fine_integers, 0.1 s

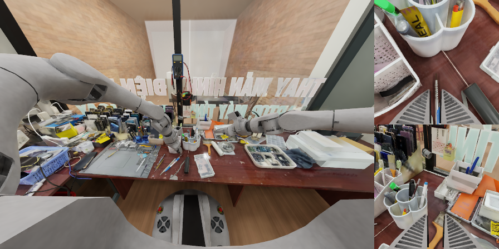R 382 -183 207, 69 42 -58, 52 -85 0, 26. L 334 84 47, 29 -22 -93, -61 -79 0, 15. Base. Camera -235 25 618, 86 0 -50, 0 -100 0
38152,-18300,20712,-24995,-7045,-12816,2552,33420,8411,4665,28164,-9618,5284,1536,0,0,0

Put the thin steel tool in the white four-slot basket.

38153,-18302,20727,-24993,-7050,-12821,2648,33409,8393,4622,28164,-9618,5284,1476,0,0,4
